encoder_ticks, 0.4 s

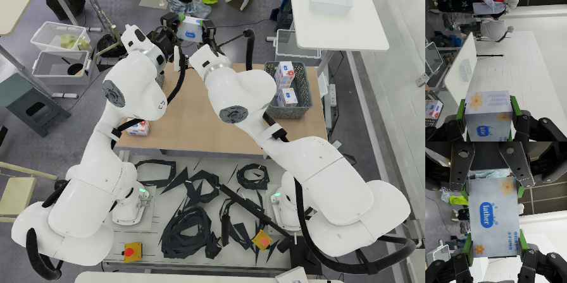R joints 0 -39 40 -125 -52 164 -4, 393 31 566, 95 29 -10, 14 -9 99, 55. L joints 5 -54 -38 -138 -48 170 -69, 406 98 570, 91 -37 -17, 14 -9 99, 56. Camera -221 -24 1069, 42 2 -91, 4 -100 0
2052,1607,2499,629,1460,3919,1997,55,2105,1433,1617,481,1496,3981,1262,56

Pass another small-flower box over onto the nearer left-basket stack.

2052,1607,2499,629,1460,3919,1997,22,2105,1433,1617,481,1496,3981,1262,16
